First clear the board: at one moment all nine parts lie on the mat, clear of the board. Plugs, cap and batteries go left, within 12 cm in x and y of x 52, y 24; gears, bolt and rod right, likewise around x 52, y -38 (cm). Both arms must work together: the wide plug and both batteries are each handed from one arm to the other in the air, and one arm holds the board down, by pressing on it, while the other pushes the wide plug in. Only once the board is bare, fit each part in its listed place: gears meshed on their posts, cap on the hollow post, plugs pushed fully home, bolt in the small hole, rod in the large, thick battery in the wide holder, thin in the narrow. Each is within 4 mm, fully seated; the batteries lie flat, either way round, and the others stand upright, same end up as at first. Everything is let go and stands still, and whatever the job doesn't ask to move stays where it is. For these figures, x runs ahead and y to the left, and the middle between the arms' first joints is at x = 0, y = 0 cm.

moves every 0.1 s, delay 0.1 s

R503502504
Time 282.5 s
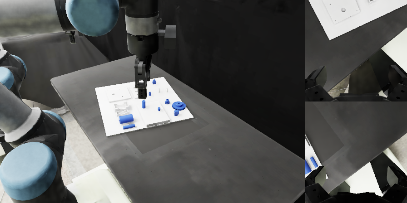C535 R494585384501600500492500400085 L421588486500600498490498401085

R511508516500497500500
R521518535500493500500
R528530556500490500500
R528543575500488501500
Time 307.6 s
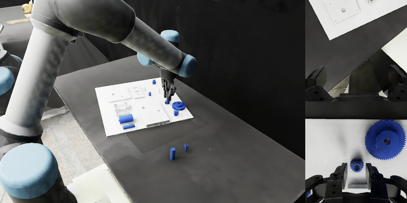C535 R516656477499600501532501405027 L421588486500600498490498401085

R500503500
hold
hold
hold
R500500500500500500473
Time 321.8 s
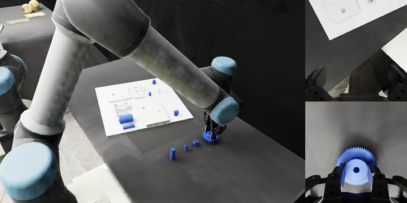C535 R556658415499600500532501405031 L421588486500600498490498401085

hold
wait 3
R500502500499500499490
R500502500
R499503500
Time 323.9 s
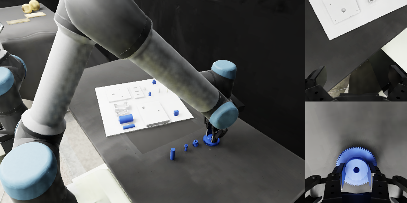C535 R556659415500600500532499405031 L421588486500600498490498401085

hold
R500500500500500500519
R500500500500500500519
R500500500500500500519
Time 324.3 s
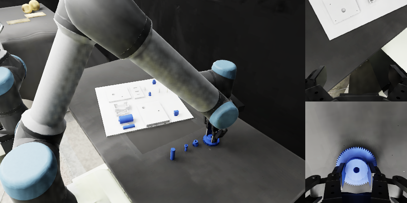C535 R556659415500600500532499405043 L421588486500600498490498401085

R500500500500500500513
R500498500
R500496500
R500490500
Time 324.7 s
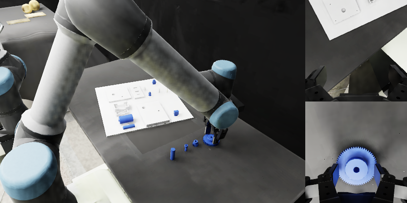C535 R556659415500600499532499405050 L421588486500600498490498401085

R501485501
R492475504498500505500
R482468507497500511500
R485474506497500509500
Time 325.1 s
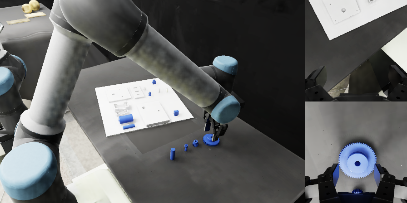C535 R551651416491600497532499405050 L421588486500600498490498401085

R494487503499500503500
R501497501
R501497501
R501497501
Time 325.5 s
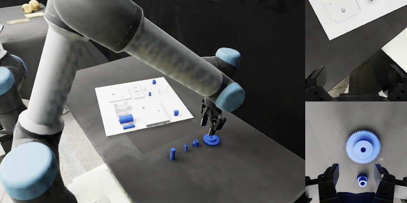C535 R551650417490599496532499405050 L421588486500600498490498401085

R501497501
R501498501
R501498501
hold
hold
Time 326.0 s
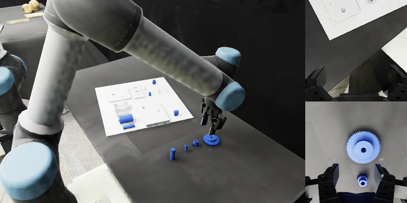C535 R551649417491599496532499405050 L421588486500600498490498401085

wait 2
L505501501
L517505503500498500500
L536511506500495500500
L555519509500492500500
L570529511500490500500
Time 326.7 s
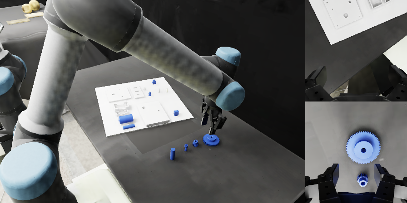C535 R551649417491599496532499405050 L435593488500600498497498400085

L580539512501489500500
L585550511501488500500
L587560510501488500500
L584569509500487500500
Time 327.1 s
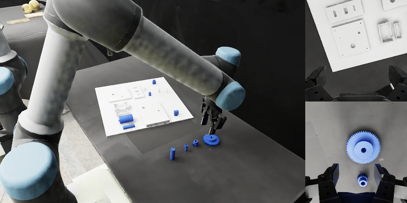C535 R551649417491599496532499405050 L461609492500600499510499401085

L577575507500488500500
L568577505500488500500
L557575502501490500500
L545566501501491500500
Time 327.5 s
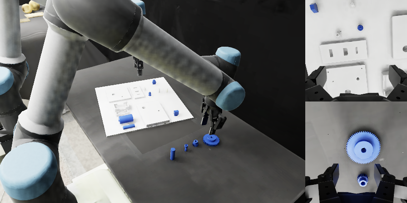C535 R551649417491599496532499405050 L487636494500600499525499403085

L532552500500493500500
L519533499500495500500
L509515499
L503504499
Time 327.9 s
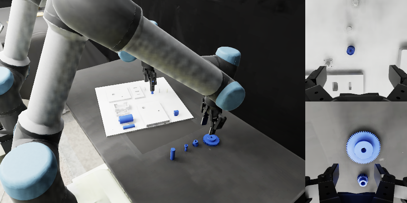C535 R551649417491599496532499405050 L495651494500600500532500405085

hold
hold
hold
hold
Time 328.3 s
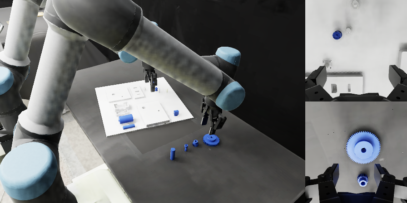C535 R551649417491599496532499405050 L495651494500600500532500405085

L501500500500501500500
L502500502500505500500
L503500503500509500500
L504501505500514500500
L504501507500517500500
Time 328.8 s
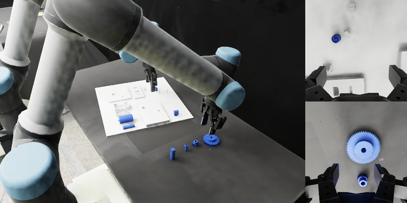C535 R551649417491599496532499405050 L497651495500600500519500402085

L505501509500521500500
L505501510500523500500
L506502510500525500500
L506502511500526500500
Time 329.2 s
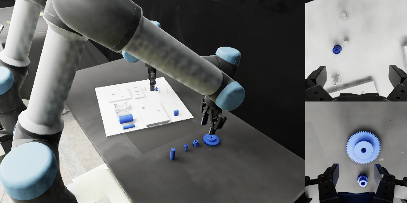C535 R551649417491599496532499405050 L499651498501600500490500401085

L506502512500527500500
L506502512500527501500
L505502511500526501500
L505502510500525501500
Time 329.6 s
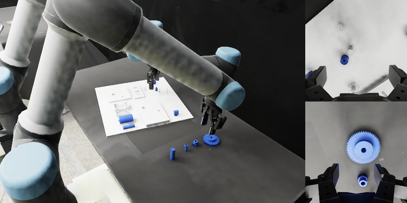C535 R551649417491599496532499405050 L502652501500600500461500408085

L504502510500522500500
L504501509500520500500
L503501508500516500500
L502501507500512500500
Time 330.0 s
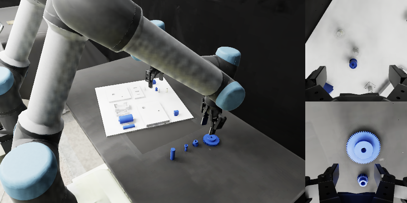C535 R551649417491599496532499405050 L504652504501600500437500423085

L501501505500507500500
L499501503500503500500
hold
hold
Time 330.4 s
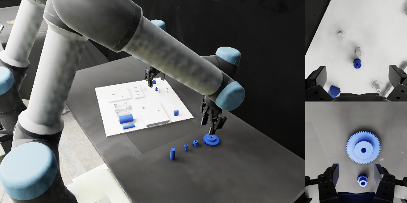C535 R551649417491599496532499405050 L504652505501600500433501426085

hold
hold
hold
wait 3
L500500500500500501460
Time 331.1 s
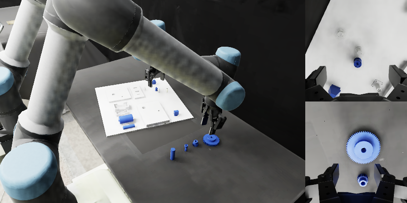C535 R551649417491599496532499405050 L504652505501600500433501425085

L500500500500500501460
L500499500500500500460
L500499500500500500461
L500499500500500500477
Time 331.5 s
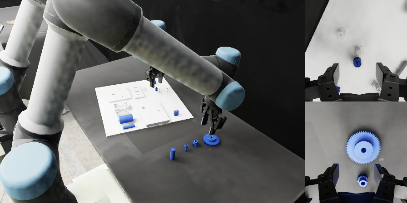C535 R551649417491599496532499405050 L503653505500600500433500425041

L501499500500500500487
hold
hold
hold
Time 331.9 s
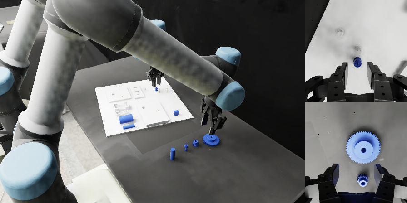C535 R551649417491599496532499405050 L504652505500600500433500425028

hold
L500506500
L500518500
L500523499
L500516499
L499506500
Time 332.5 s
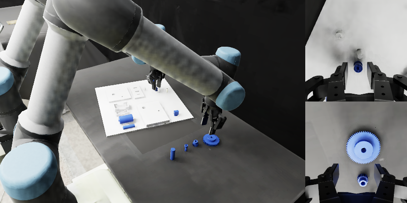C535 R551649417491599496532499405050 L504658505500600500433500425028

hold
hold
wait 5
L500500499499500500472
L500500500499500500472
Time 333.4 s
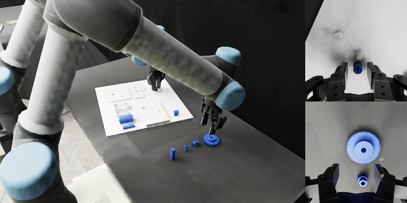C535 R551649417491599496532499405050 L504658505500600500433500425026

L500500500500500501474
L500500501500500501488
L500500500500500500488
L500500500500500500488
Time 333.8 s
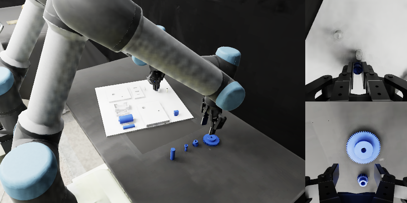C535 R551649417491599496532499405050 L504658505500600499433499425012

hold
hold
hold
hold
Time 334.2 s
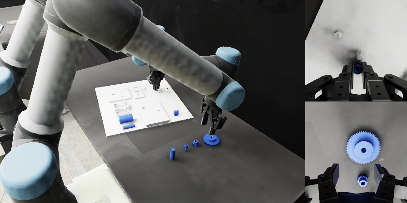C535 R551649417491599496532499405050 L503658505499600499433499425012

L500498500
L500496500
L501491500
L501486500
L497477505500494499490
L492470510500488499490
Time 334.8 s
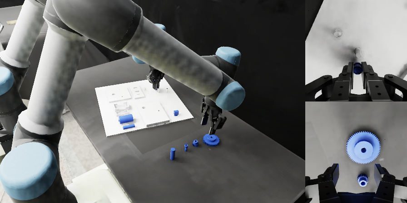C535 R551649417491599496532499405050 L502654506499600499436499423012

L486465517500484499490
L482465520500484499490
L488476514500490499490
L495487506500495499490
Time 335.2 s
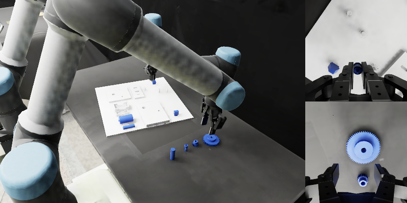C535 R551649417491599496532499405050 L497644511500600499450499414012

L500496501
L500497501
L500497501
L500497500
L500498500
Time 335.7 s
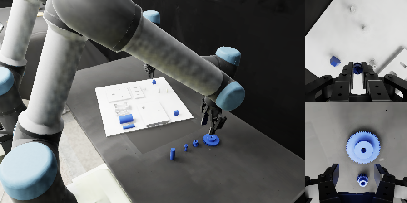C535 R551649417491599496532499405050 L497644511500600499450499413012

hold
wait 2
L498501504500497500490
L491506512500490500490
L482513524501480500490
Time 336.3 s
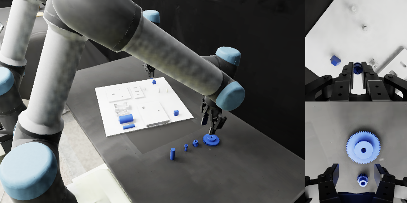C535 R551649417491599496532499405050 L495644514501600499457500410012

L472520533501471500490
L465525539500464501490
L461527541500462501490
L460527539500462500490
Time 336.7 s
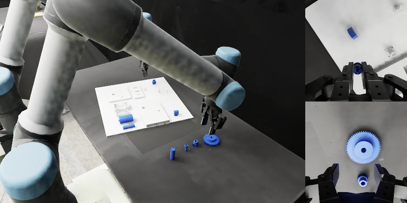C535 R551649417491599496532499405050 L485651526500600500494500400012

L462524534500466500490
L468520526500472500490
L479514516500482501490
L490508507500492501490
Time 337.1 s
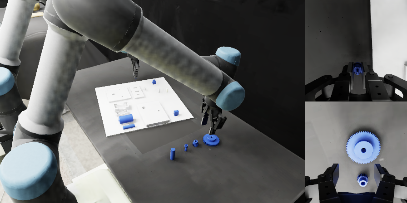C535 R551649417491599496532499405050 L473657537501600501530500405012

L497504502
L499503500
L499503500
L499503500
L499502500
